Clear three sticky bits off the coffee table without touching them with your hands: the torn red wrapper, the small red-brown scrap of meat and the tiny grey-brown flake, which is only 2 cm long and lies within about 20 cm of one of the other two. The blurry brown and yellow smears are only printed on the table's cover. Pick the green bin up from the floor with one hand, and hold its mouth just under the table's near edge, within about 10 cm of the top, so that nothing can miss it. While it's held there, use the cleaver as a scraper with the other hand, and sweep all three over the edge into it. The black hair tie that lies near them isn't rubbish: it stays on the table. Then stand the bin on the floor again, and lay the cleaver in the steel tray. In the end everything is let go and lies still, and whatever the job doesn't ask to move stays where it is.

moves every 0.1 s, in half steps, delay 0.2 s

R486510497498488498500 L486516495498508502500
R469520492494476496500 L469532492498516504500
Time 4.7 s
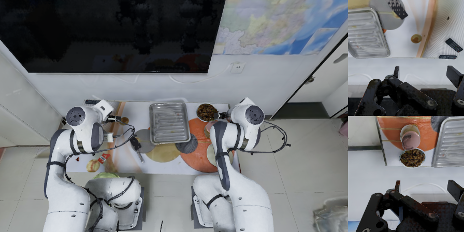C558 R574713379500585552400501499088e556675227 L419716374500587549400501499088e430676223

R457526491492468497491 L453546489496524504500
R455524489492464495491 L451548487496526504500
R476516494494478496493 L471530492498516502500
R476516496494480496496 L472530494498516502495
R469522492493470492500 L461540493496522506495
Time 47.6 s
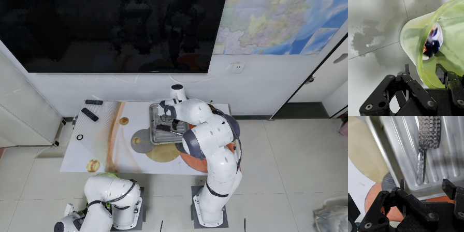C558 R510788405502598482526517595077e537656322 L363871277512593534521464591058e410724208

R502506498 L498504506
R500504502 L496504504
hold
hold
hold
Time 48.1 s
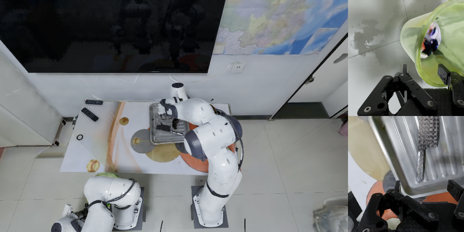C558 R510786405502598482526517595088e538655321 L363868277512593534521464591061e413721208

hold
hold
hold
hold
hold
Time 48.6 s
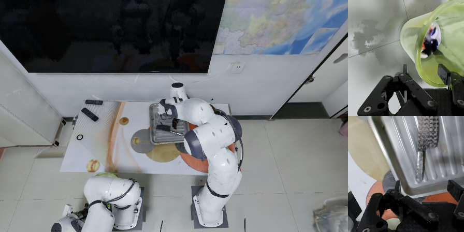C558 R510786405502598482526517595088e538655321 L363868277512593534520464591061e413721208

hold
hold
hold
hold
hold
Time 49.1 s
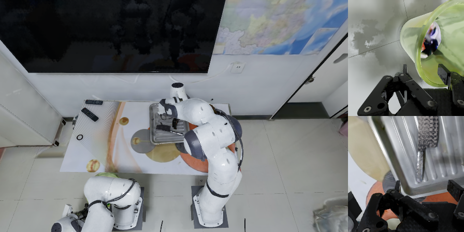C558 R510786405502598482526517595088e538655321 L363868277512593534520464591061e413721208

hold
hold
hold
hold
hold
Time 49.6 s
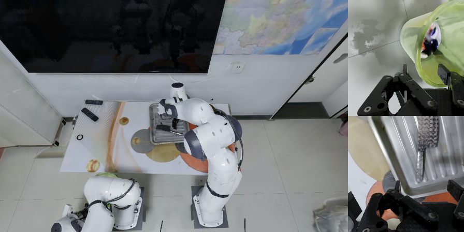C558 R510786405502598482526517595088e538655321 L363868277512593534520464591061e413721208

done
